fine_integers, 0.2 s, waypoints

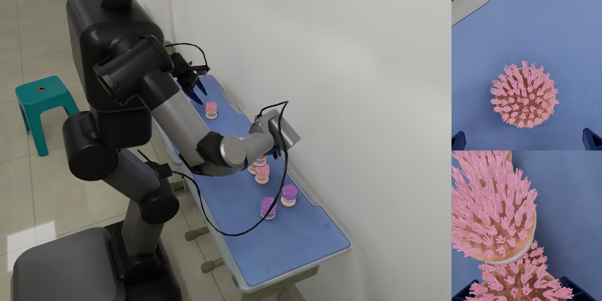R 398 -119 104, 14 56 -81, 97 -24 0, 50. L 364 336 98, 46 -35 -82, -60 -80 0, 74. Camera -149 -959 997, 33 68 -66, 90 -44 0
39835,-11874,10394,-21113,-16500,-6720,4979,36388,33640,9784,26789,-8935,8448,7413

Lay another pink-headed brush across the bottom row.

39683,-12461,11303,-21086,-16526,-6732,7464,38532,32069,6173,26779,-9016,8544,7506
